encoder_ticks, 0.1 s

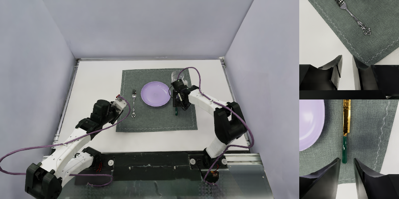R joints 26 96 64 -35 12 24, 327 -172 65, 42 -2 -91, -4 -100 1, 28. L joints -25 50 32 -22 2 21, 245 199 121, 68 -35 -65, -63 -73 -26, 25. Camera -161 15 957, 51 -1 -86, -1 -100 0
2342,3146,2774,1646,2186,2318,28,1758,2618,2409,1796,2068,2289,25

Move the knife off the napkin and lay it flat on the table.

2346,3147,2784,1658,2203,2335,29,1905,2496,2351,1803,2213,2267,25
